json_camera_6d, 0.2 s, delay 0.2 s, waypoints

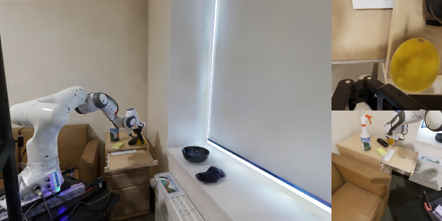R -227 293 1539, 22 88 42, -39 -32 87, 90. Camera 542, 2 -99 -14
{"arm": {"position": [-0.227, 0.293, 1.539], "rotation": [-0.896, 0.351, -0.272, -0.387, -0.315, 0.867], "gripper": 0.090}}

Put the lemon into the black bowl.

{"arm": {"position": [-0.229, 0.301, 1.546], "rotation": [-0.898, 0.347, -0.269, -0.384, -0.324, 0.865], "gripper": 0.090}}
